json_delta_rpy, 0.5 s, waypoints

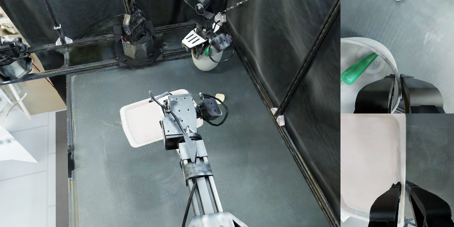R 15 -81 192, -2 25 -97, 12 -96 -25, 5. L 202 270 125, 1 0 -100, -87 -49 -1, 5. Camera -68 -449 847, 12 55 -82, 97 -23 -1

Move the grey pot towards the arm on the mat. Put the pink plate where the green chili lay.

{"right": {"position": {"x": 18.0, "y": -24.9, "z": -76.1}, "rotation": {"roll": -0.4, "pitch": 0.1, "yaw": -8.9}, "grip": 0.00}, "left": {"position": {"x": 2.3, "y": 3.2, "z": -5.2}, "rotation": {"roll": 0.9, "pitch": 0.6, "yaw": 0.3}, "grip": 0.00}}
